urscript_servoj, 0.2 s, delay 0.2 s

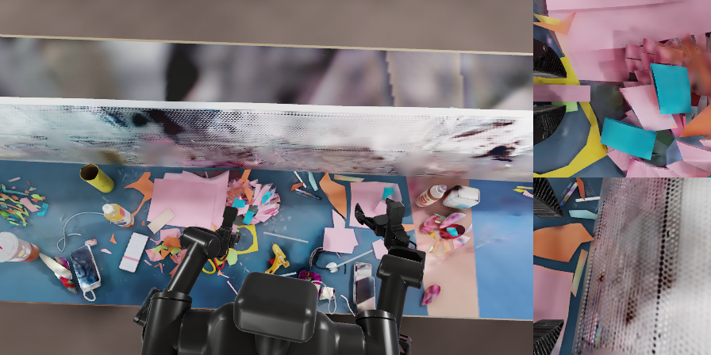R joints 11 -15 -17 -118 -1 47 33, 474 -340 219, 78 22 -59, 27 -96 0, 105. L joints 2 19 -18 -101 41 67 27, 339 182 17, 32 -5 -95, -17 -98 0, 31. Camera 73 27 1489, 34 2 -94, 9 -100 1
servoj([0.1902, -0.2669, -0.2912, -2.0532, -0.0158, 0.8213, 0.5722]) # right
rq_move(0) # right
servoj([0.0352, 0.3383, -0.3152, -1.7607, 0.7164, 1.1698, 0.4731]) # left
rq_move(181) # left

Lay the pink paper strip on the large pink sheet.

servoj([0.0201, 0.3470, -0.3280, -1.7500, 0.7341, 1.1700, 0.4824]) # left
rq_move(179) # left
